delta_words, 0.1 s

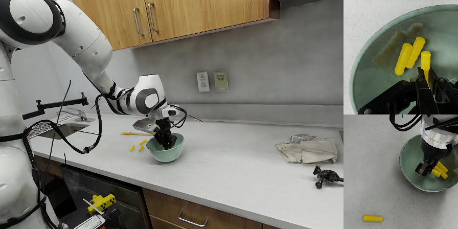R -90 430 785, 4 100 3, -69 1 73, 10. Camera 467, -6 32 95, 99 17 0

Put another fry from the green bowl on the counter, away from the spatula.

R left 3 up 76 near 4 tipaway 1 ccw 1 close 10
